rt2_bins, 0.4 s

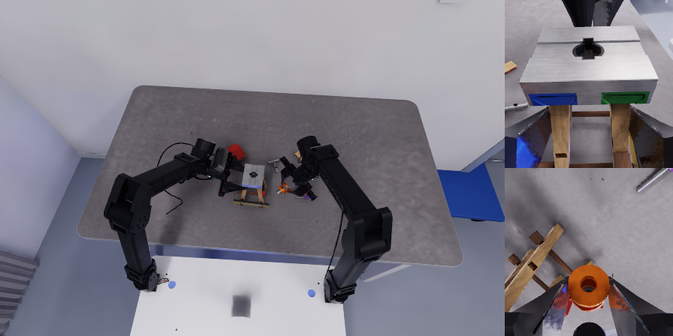R 319 -138 122, 4 39 -92, -71 -64 -30, 32. L 335 5 125, -8 -92 -39, -100 9 -1, 61. Camera -108 -41 973, 50 3 -86, 5 -100 0

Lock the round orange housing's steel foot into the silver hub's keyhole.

0 114 135 144 99 94 164 255 128 128 129 128 128 128 195
